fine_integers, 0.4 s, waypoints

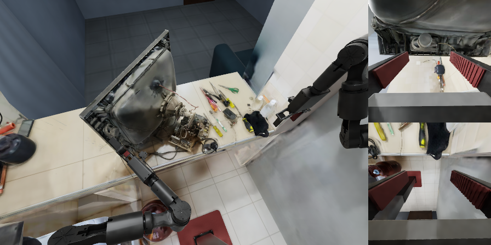R 438 -440 235, -2 -1 -100, 0 -100 1, 86. L 549 307 277, 86 50 -9, -5 -9 -99, 86. Camera 228 127 864, 49 -16 -86, -32 -95 0
43829,-43985,23496,31318,76,-237,8560,54938,30665,27653,-15178,8270,-8245,8560

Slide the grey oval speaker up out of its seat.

43836,-44002,23505,31333,77,-252,8560,54760,27660,28587,-13870,8752,-8853,8560
